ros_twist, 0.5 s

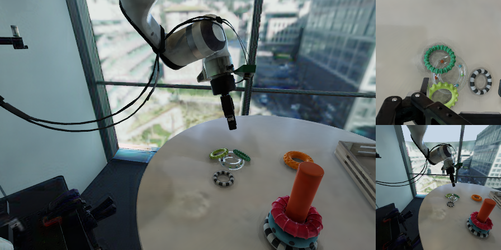R 673 -67 116, -6 -46 -89, -73 -58 35, 88. Camera 204 -434 436, 54 70 -47, 79 -62 -1

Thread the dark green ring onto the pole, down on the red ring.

twist: {linear: {x: 0.006, y: -0.012, z: -0.018}, angular: {x: 0.00, y: 0.00, z: 0.00}}
gripper: {position: 0.088}
